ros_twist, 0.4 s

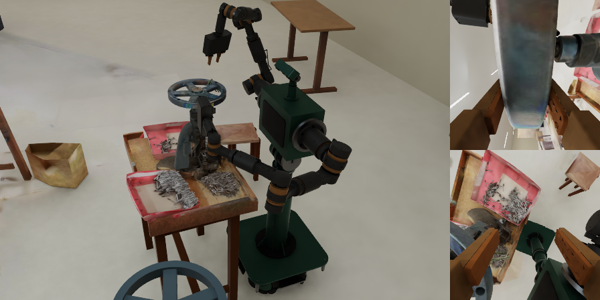R 282 -310 495, 11 -24 -97, -92 -39 -1, 46. L 448 -11 427, -10 -100 0, 3 0 -100, 28. Camera 872 1473 1243, -28 -78 -56, -94 34 0

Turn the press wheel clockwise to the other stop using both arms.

right_twist: {linear: {x: -0.006, y: -0.036, z: 0.005}, angular: {x: 0.00, y: 0.00, z: 0.00}}
right_gripper: {position: 0.046}
left_twist: {linear: {x: 0.023, y: -0.007, z: 0.001}, angular: {x: 0.01, y: 0.00, z: -0.10}}
left_gripper: {position: 0.025}
